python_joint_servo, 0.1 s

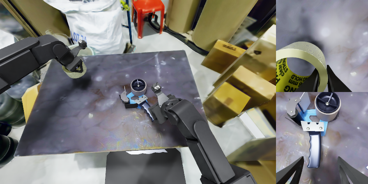R joints 11 4 21 -114 -3 11 71, 406 -54 111, 45 30 -84, 54 -84 -1, 65. L joints 52 -46 -67 73 64 -15 -66, 603 304 141, 13 -11 -99, -64 -77 0, 14. Torso joints 20. Base. Camera 212 24 613, 48 0 -88, -4 -100 -2
right.servo_j([0.184, 0.075, 0.365, -1.997, -0.059, 0.186, 1.233])
right.gripper.move(0.065)
left.servo_j([0.901, -0.809, -1.175, 1.278, 1.110, -0.259, -1.159])
left.gripper.move(0.014)
torso.move(0.020)
base.move(0.000, 0.000, 0.000)

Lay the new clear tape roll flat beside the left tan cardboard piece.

right.gripper.move(0.066)
left.gripper.move(0.000)
base.move(-0.002, 0.007, 0.015)
